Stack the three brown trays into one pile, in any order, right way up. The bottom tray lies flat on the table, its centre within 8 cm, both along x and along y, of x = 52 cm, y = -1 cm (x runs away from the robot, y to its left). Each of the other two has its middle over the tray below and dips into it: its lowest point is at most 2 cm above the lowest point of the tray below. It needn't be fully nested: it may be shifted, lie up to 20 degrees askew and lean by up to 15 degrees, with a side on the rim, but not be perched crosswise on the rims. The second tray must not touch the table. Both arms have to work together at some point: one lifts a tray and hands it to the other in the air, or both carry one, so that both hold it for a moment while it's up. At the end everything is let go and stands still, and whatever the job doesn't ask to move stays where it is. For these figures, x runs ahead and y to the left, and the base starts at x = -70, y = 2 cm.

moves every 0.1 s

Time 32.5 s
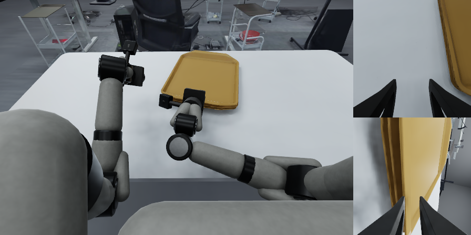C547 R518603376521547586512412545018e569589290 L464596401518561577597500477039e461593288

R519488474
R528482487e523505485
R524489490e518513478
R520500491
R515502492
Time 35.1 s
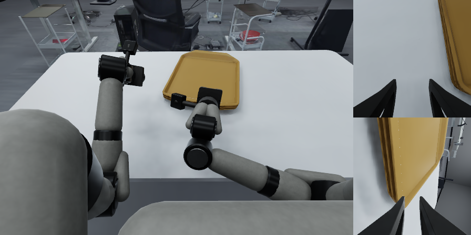C547 R528596367521547585512412546018e579591282 L464596401518561577597500477039e461593288

done
